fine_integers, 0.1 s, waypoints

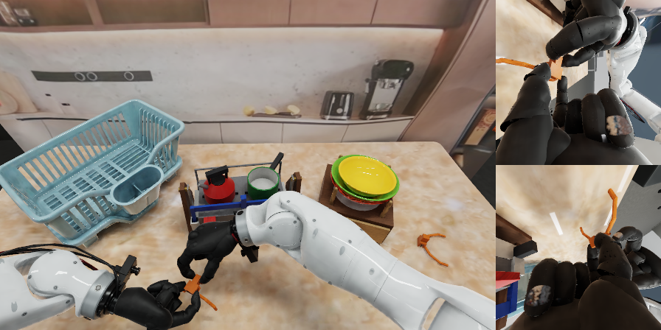R 314 110 109, -74 28 -62, -45 -88 14, 12, tips 2 -140 180, -3 -158 180, -10 -140 106, 3 -137 95, 18 -130 87. L 293 119 108, 53 -45 -72, -47 -86 19, 23, tips -3 137 181, -2 171 177, -15 141 92, 4 140 85, 17 139 82. Camera 92 -13 692, 70 2 -71, 2 -100 -1
31403,10971,10857,-26531,7393,13361,1180,150,-14044,18050,-310,-15791,18032,-958,-14033,10574,307,-13729,9487,1830,-13033,8742,29286,11856,10825,25681,-5553,9310,2272,-338,13684,18059,-168,17053,17736,-1459,14079,9203,371,14019,8512,1707,13907,8151

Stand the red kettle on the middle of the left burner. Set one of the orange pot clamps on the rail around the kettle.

31403,10971,10657,-26474,7546,13295,0,149,-14043,18050,-310,-15793,18033,-959,-14033,10574,306,-13730,9487,1831,-13033,8743,29292,11758,10877,25719,-5420,9259,3344,-593,13512,18156,-355,17368,17903,-1460,14080,9203,371,14020,8511,1707,13908,8150
